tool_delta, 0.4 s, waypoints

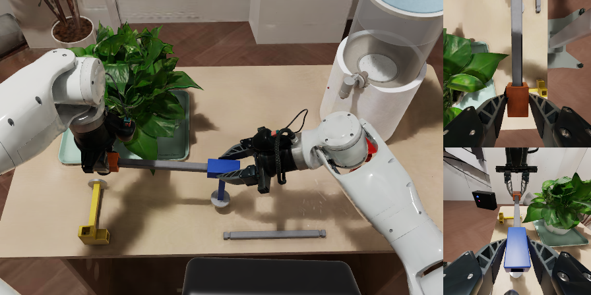R 9 780 472, -89 45 3, 4 0 100, 34. L -242 767 483, 2 100 1, -5 1 -100, 34. Camera 965, 0 83 56, 100 0 0

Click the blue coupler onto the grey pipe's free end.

R504499506500500500466 L501500500500500500466
